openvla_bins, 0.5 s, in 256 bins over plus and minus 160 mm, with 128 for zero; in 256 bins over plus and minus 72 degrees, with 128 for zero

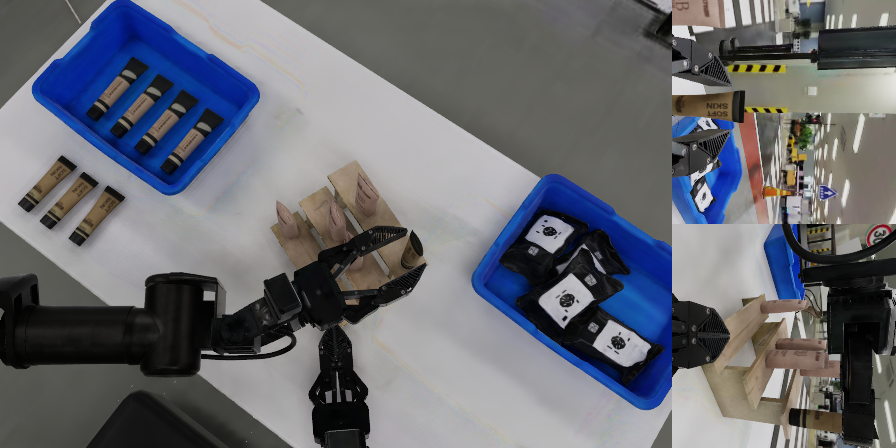R -3 163 965, -7 -88 47, 100 -7 3, 0. L 99 37 856, 89 -43 13, 45 86 -26, 48. Camera 1027, 0 -30 -96

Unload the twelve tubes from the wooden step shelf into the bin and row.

128 128 128 128 128 128 0 131 127 129 128 128 128 64
